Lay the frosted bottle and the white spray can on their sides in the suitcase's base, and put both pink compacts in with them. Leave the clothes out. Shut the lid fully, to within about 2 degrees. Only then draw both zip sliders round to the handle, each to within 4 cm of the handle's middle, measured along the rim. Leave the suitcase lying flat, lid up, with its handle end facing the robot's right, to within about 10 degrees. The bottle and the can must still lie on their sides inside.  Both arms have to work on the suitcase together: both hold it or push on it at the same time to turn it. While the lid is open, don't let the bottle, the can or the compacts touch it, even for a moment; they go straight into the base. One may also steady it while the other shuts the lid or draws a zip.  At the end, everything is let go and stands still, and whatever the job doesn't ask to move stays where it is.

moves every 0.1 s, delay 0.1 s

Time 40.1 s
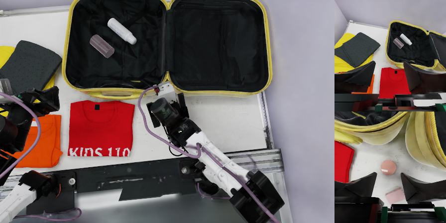C579 R498710297483578560596500528076 L403659302498527596597477508091

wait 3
R501502499
R501502499
R501502499
hold
hold
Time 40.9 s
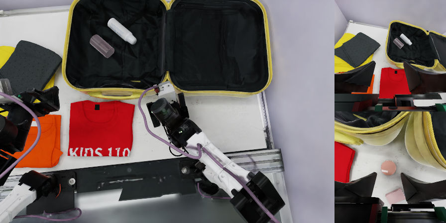C579 R498709297482578561596500528076 L403659302498527596597477508091

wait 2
R497506504
R494511508501500501500
R494511508
R496513505
R497511504
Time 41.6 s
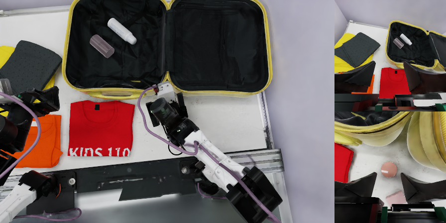C579 R497712298482578561596500528076 L403659302498527596597477508091

R498512504500500500500
R499513503
R499511503
R499508502
